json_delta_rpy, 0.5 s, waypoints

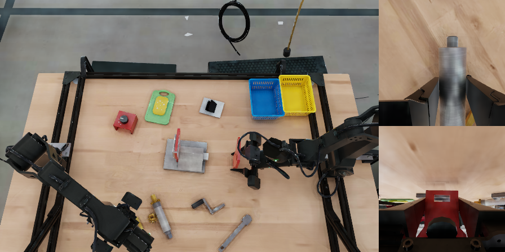R 17 -138 32, 9 81 -58, -99 11 0, 50. L -183 227 38, 11 19 -98, 87 -49 0, 25. Camera -297 2 1028, 41 1 -91, 1 -100 -1

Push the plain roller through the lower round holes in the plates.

{"right": {"position": {"x": 0.1, "y": 0.0, "z": -0.1}, "grip": 0.10}, "left": {"position": {"x": -1.3, "y": -69.1, "z": 17.4}, "rotation": {"roll": -6.5, "pitch": 2.5, "yaw": 30.1}, "grip": 0.00}}
